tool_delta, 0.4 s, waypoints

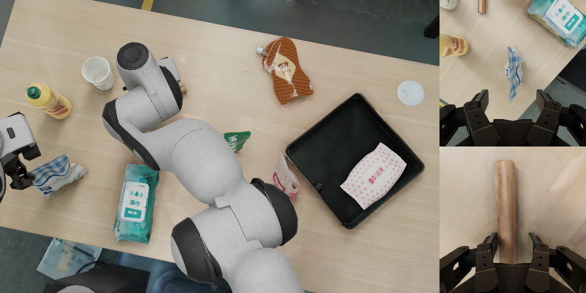R -187 1269 365, -1 100 -2, 37 -2 -93, 42. L -433 1026 157, 0 100 0, 44 0 -90, 66. Camera 1300, 0 98 19, 100 0 0

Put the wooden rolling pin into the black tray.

R498491508501501498500 L500500500500500500500
